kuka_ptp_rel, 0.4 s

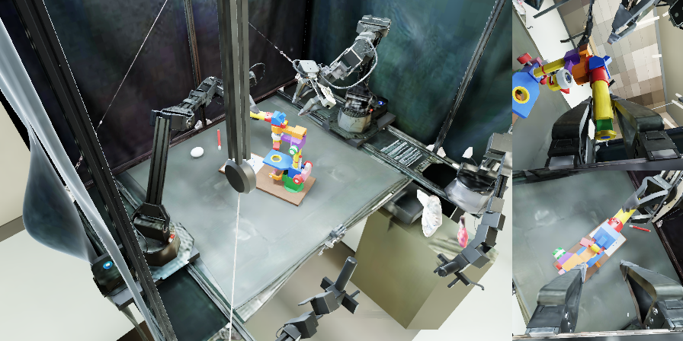R joints 23 -7 0 -38 77 46, -41 -67 337, 42 52 -75, 89 -40 22, 45. L joints 33 37 -27 -81 112 32, 67 8 285, -99 -14 -7, -11 30 95, 23. Camera -682 661 1017, 54 -46 -71, -66 -75 0

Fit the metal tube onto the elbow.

R: GRIP(45.1)
L: PTP_REL {A1 -0.08, A2 1.73, A3 0.58, A4 -3.76, A5 1.25, A6 -14.12}
L: GRIP(0.0)
